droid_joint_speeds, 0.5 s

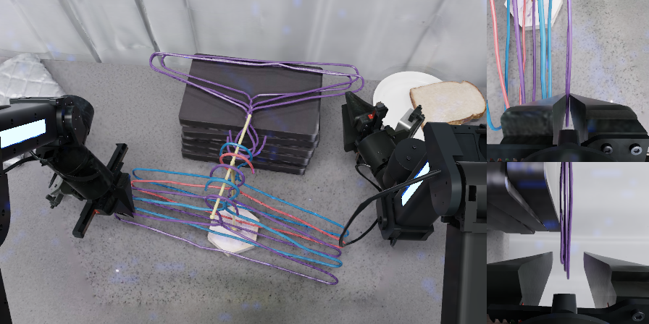R joints -2 144 58 86 -23 89, 538 -201 155, 93 36 -3, 2 1 100, 34. L joints 0 126 79 -50 23 -71, 353 180 95, -14 -40 -91, -95 31 1, 4. Camera -3 1 872, 51 -2 -86, -1 -100 1

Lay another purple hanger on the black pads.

[-0.07, -0.31, -0.27, -0.04, -0.07, 0.00, 0.62, 0.00, -0.05, 0.03, -0.08, 0.00, 0.00, 1.00]
